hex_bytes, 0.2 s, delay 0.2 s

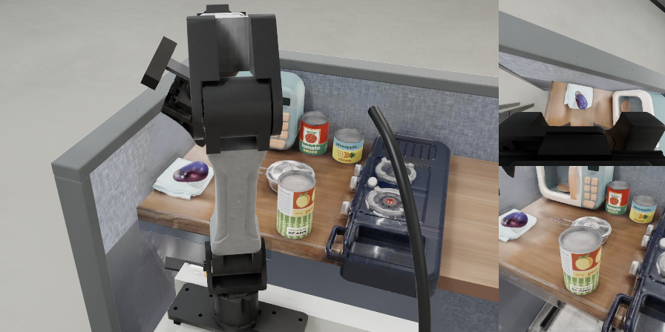R -80 483 854, -43 80 41, 23 -34 91, 46. Camera 629, 0 55 84, 100 0 0

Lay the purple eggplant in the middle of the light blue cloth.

8038017FE7F57FF7F95D4
